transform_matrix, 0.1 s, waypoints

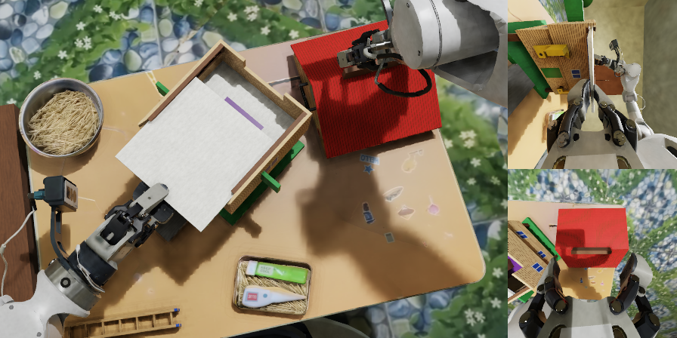R 509 -218 149, 34 5 -94, 13 -99 0, 112. L 357 101 148, 65 -76 0, 0 0 100, 5. Camera 164 8 949, 25 -4 -97, -14 -99 0
right matrix: 0.932 0.131 0.338 0.509 0.122 -0.991 0.049 -0.218 0.341 -0.005 -0.940 0.149; gripper: 0.112
left matrix: 0.760 -0.002 0.650 0.357 0.650 0.001 -0.760 0.101 0.001 1.000 0.002 0.148; gripper: 0.005

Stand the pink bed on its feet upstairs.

right matrix: 0.932 0.133 0.337 0.509 0.124 -0.991 0.048 -0.218 0.341 -0.003 -0.940 0.149
left matrix: 0.757 -0.009 0.653 0.363 0.653 -0.005 -0.757 0.097 0.010 1.000 0.002 0.148; gripper: 0.000
